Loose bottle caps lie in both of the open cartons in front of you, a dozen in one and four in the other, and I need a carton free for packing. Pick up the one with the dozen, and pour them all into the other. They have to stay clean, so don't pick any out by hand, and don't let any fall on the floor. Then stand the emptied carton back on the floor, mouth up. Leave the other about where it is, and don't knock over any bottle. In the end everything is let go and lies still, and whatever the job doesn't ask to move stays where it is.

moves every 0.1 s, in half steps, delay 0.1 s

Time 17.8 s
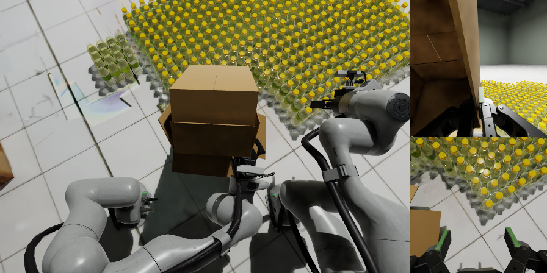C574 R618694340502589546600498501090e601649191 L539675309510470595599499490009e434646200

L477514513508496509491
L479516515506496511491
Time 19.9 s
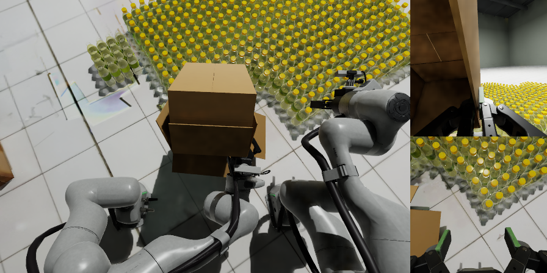C574 R618694340502589546600498501090e601649191 L537677310509467594600503491009e434648198

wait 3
L500490513491498502491
L500480526481498502491
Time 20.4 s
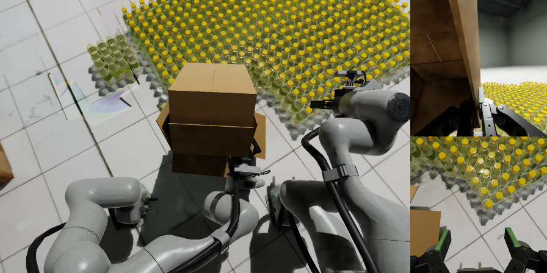C574 R618694340502589546600498501090e601649191 L537677311509468594600503491009e434648198

L501468546464498501491
L503460557450500502491
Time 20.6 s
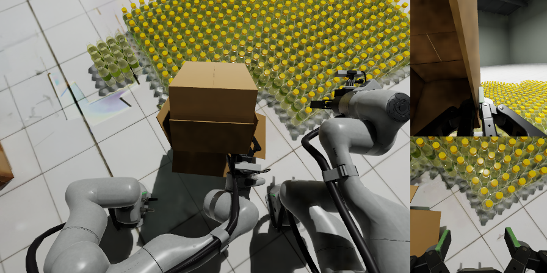C574 R618694340502589546600498501090e601649191 L536675314509471595600504492009e433646200

L505464566439500501491
L506476573432500502491
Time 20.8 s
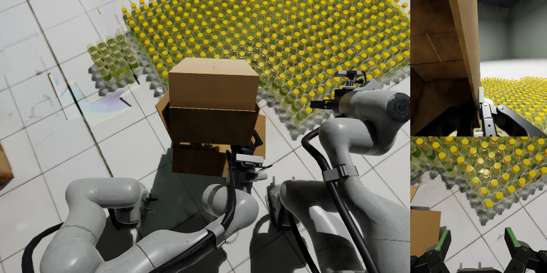C574 R618694340502589546600498501090e601649191 L536669318509481598600503491009e429642203

L510488578429500502491
L516494580429500505491
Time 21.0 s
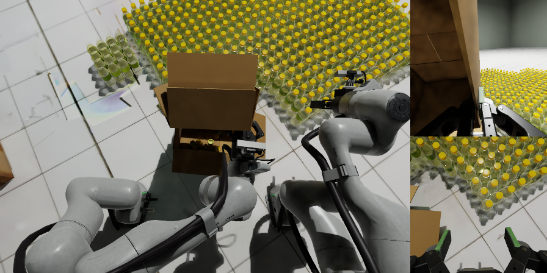C574 R618694340502589546600498501090e601649191 L535665324509495600600502491009e426636210

L521492579430502503491
L524488579431502505491
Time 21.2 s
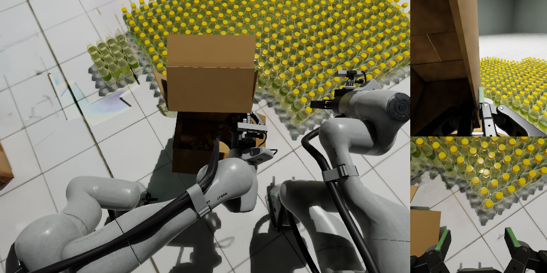C574 R618694340502589546600498501090e601649191 L535663330508511599600502492009e424632217

L524486576433502504491
L525484575433502504491
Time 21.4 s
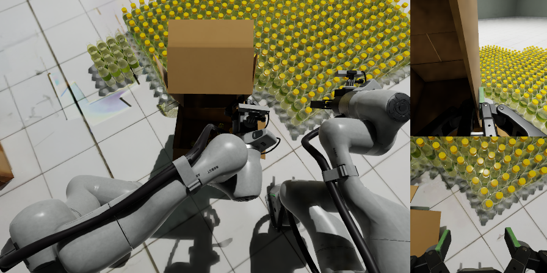C574 R618694340502589546600498501090e601649191 L534660337507526596600502493009e423628224

L520484572433502501491
L512484571433500501491
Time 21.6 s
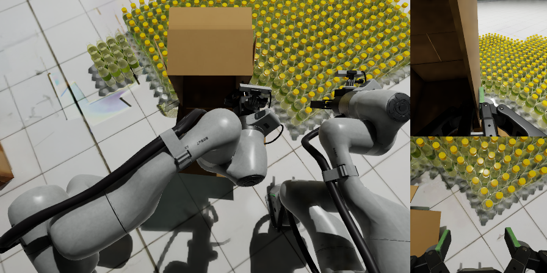C574 R618694340502589546600498501090e601649191 L534658343507540592600501493009e422626231

L493490563433496501491
L478494555436496501491
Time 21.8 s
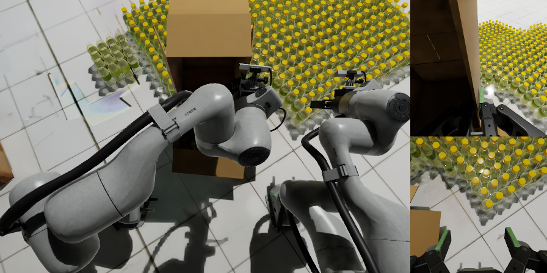C574 R618694340502589546600498501090e601649191 L532656349505553585600500494009e422624238

L462498542438494500491
L450500534442494499491
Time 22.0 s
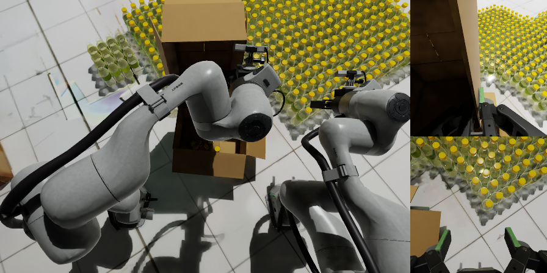C574 R618694340502589546600498501090e601649191 L527655354503564576600499497009e422624242

L461502519453494500491
L456502510457494499491
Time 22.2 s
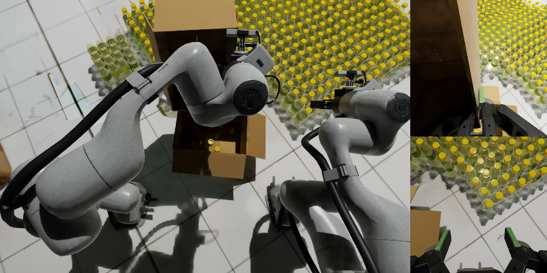C574 R618694340502589546600498501090e601649191 L521654357501573568600499500009e422623245

L450504505458494496491
L443504503458494496491
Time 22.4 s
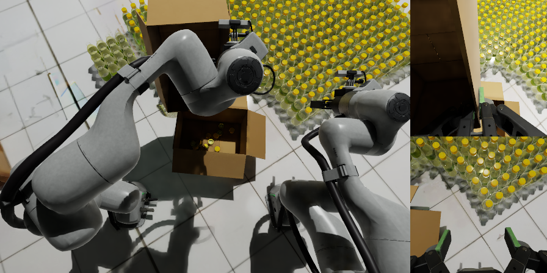C574 R618694340502589546600498501090e601649191 L517654358499579562600499503009e422623247

L433502506459492495491
L429502505459492495491
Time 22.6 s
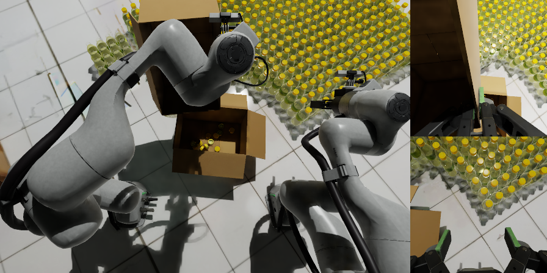C574 R618694340502589546600498501090e601649191 L510654359498584554600499505009e421623248

L426502501461490493491
L449502498469494494491
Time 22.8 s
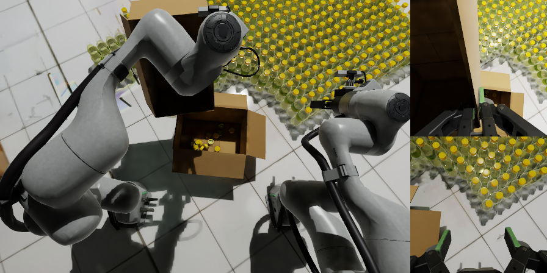C574 R618694340502589546600498501090e601649191 L503654360497588547600498509009e420623248

L446504498472494494491
L441506497469492494491
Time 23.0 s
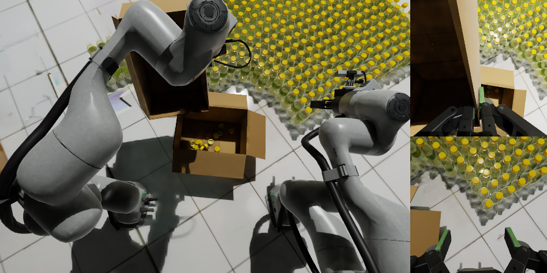C574 R618694340502589546600498501090e601649191 L498653361497591542599498511009e420623249

L428508497466490494491
L441506497472492494491
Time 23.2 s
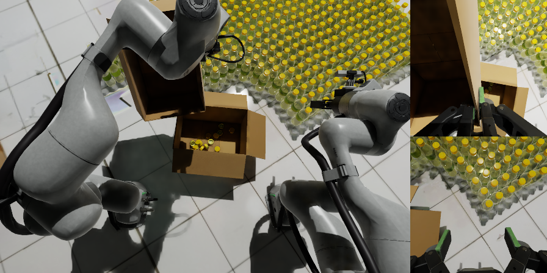C574 R618694340502589546600498501090e601649191 L492654361497594535599498514009e419622250

L441508497472492492491
L439510496472492492491
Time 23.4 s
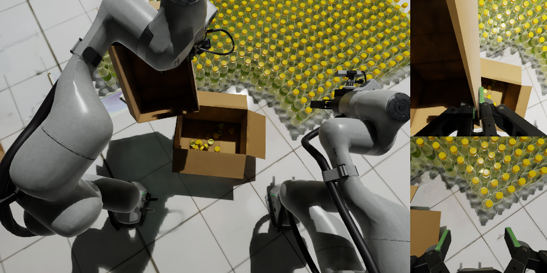C574 R618694340502589546600498501090e601649191 L486654362497595530598498517009e418622250

L428514495470490491491
L444510495475492492491
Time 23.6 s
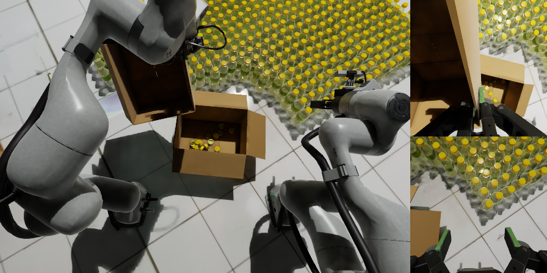C574 R618694340502589546600498501090e601649191 L480655363497597524598498520009e418622251

L442514496474490490491
L441516494473490489491
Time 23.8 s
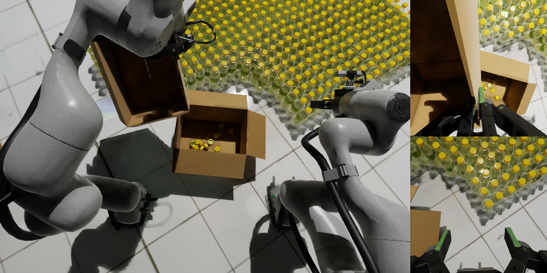C574 R618694340502589546600498501090e601649191 L474656363498598519597498523009e417622251

L431520495470488489491
L448516496474492490491
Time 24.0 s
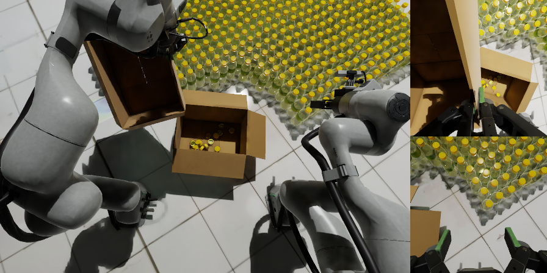C574 R618694340502589546600498501090e601649191 L468657363499599513596497527009e416622252

L448522499473492489491
L449528501471490487491
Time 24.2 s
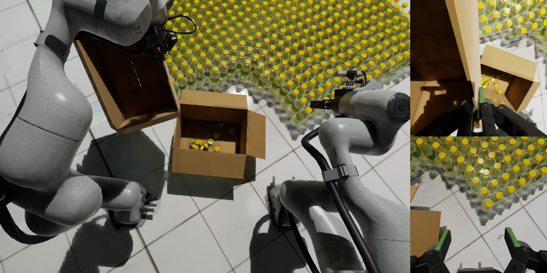C574 R618694340502589546600498501090e601649191 L462658363500600508595497530009e416622253

L440534503470488486491
L454530504474490488491
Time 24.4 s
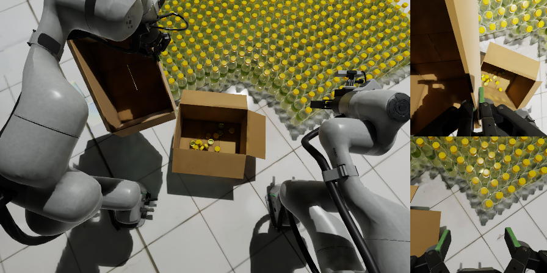C574 R618694340502589546600498501090e601649191 L456660364502600502594497533009e415622254

L454534504474490488491
L454540504473490486491
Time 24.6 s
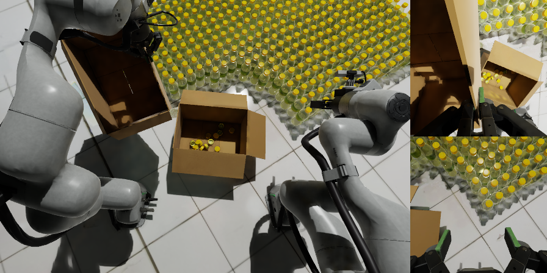C574 R618694340502589546600498501090e601649191 L450662364504600497593497536009e415622255

L446544503469488484491
L458538503473490486491
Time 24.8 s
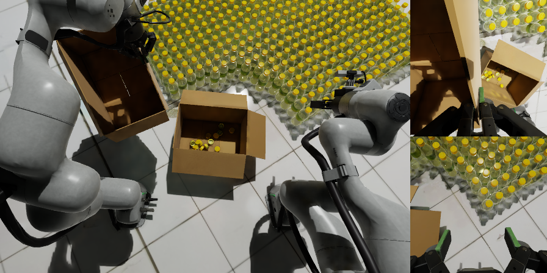C574 R618694340502589546600498501090e601649191 L445665365507599492592497540009e414622257

L458544506472490484491
L458548506472488484491
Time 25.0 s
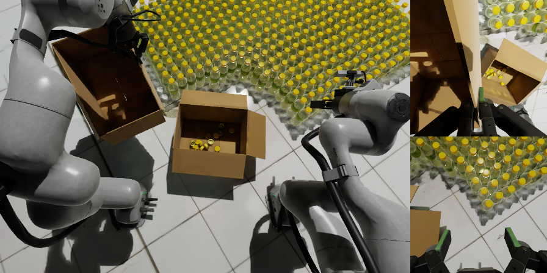C574 R618694340502589546600498501090e601649191 L440668365510599487590497543009e413622260

L454554507469486481491
L465546505473488483491
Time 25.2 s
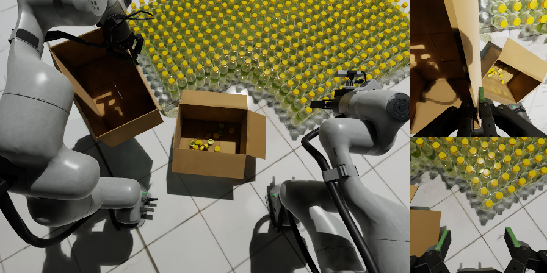C574 R618694340502589546600498501090e601649191 L435671366513597482589497546009e412622262

L468554505475490482491
L471560506473490480491
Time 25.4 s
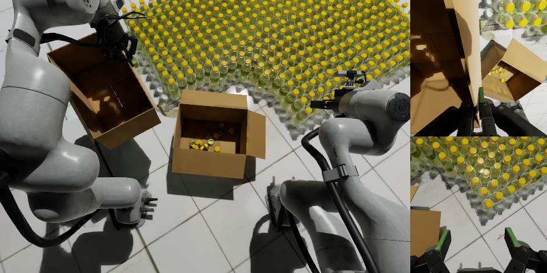C574 R618694340502589546600498501090e601649191 L430675367517596477587497549009e411623265

L468570505471488480491
L477558503475490482491
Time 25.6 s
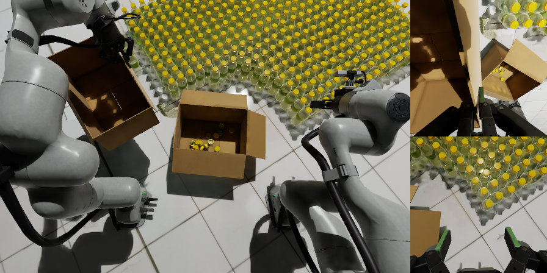C574 R618694340502589546600498501090e601649191 L426679367521594473585496552009e410623268

L484568503477490485491
L493574501480492485491
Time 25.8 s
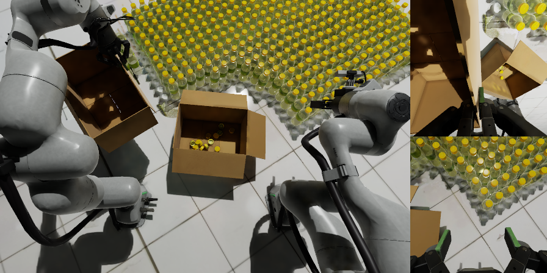C574 R618694340502589546600498501090e601649191 L423684368524592469584497555009e410624271

L497586500480492485491
L503572500486494486491
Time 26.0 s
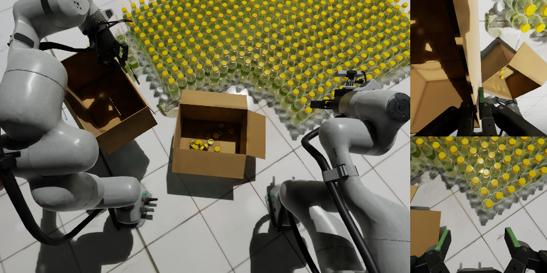C574 R618694340502589546600498501090e601649191 L421689368526590465583498556009e409625274

L508578504490494488491
L513584503492496491491
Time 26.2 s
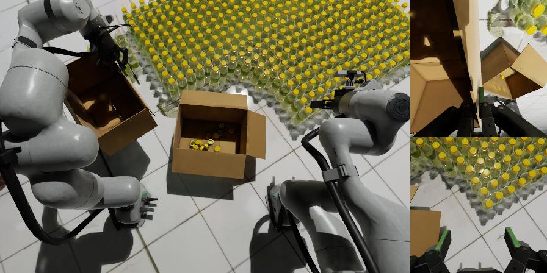C574 R618694340502589546600498501090e601649191 L419695368528589463582498557009e408625275

L517594502495496491491
L517578499495498491491
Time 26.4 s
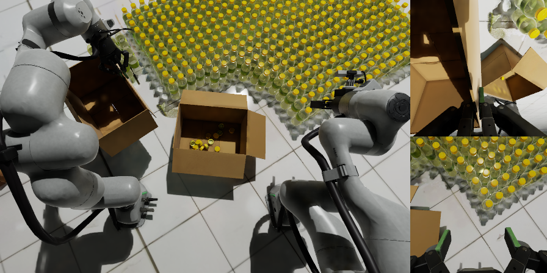C574 R618694340502589546600498501090e601649191 L419701369529588463582498558009e408625277

L519582498495498491491
L519586498496496493491
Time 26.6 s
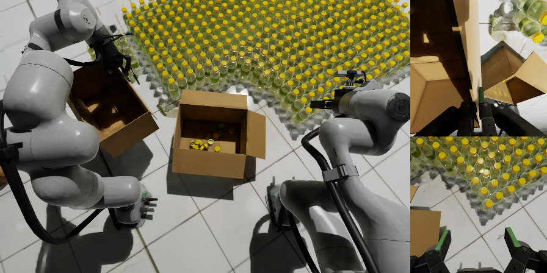C574 R618694340502589546600498501090e601649191 L419707369529588462582498557009e408626278

L520596499496496493491
L520582496496496493491
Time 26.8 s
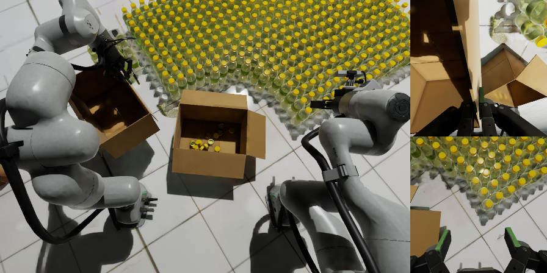C574 R618694340502589546600498501090e601649191 L419713369529588463582497558009e408626279

L522584495496498493491
L523588497496498493491
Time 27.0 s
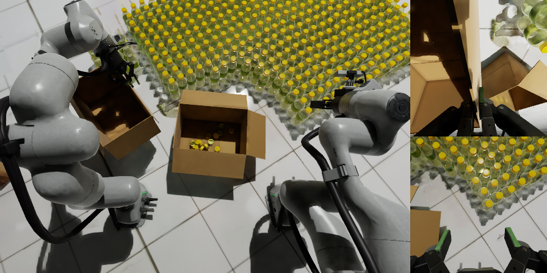C574 R618694340502589546600498501090e601649191 L418719369529588462582497558009e408626280

L523596497498498494491
L523580497498498494491
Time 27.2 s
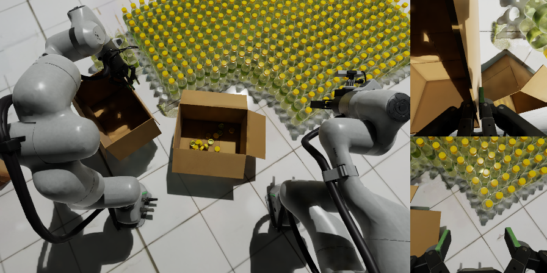C574 R618694340502589546600498501090e601649191 L418725369529588463582497558009e408627281

L525578495495498494491
L526570497495496494491
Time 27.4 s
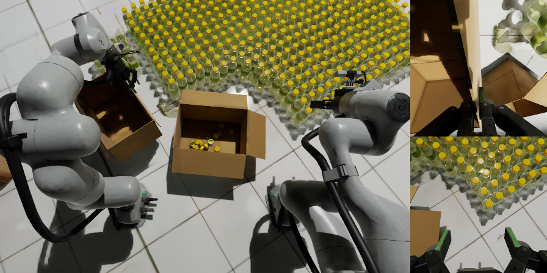C574 R618694340502589546600498501090e601649191 L418731369529588462582497557009e408628283

L527564498498496494491
L527558498498498494491
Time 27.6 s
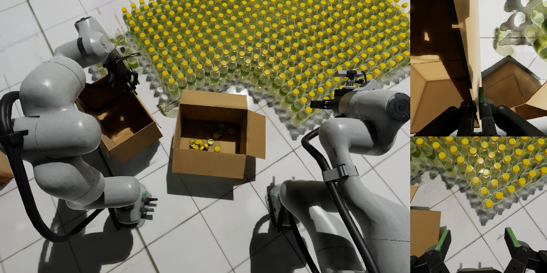C574 R618694340502589546600498501090e601649191 L418735369530588462582497558009e407628284

L527550496498498494491
L527542496496498495491
